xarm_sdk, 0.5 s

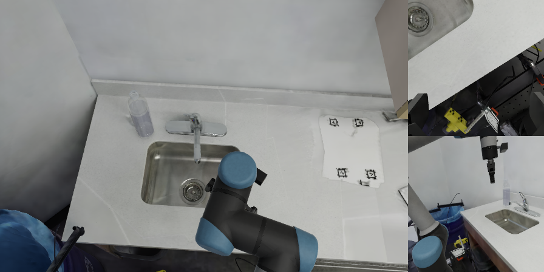R 375 3 338, 0 -1 -100, -59 -81 1, 85. Camera 131 75 1252, 45 0 -89, 0 -100 0
arm.set_servo_cartesian([374.6, 3.4, 338.1, 179.6, -0.6, -36.2])
arm.set_gripper_position(849)

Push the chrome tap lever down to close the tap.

arm.set_servo_cartesian([600.6, 47.7, 312.3, 180.0, -5.0, -13.2])
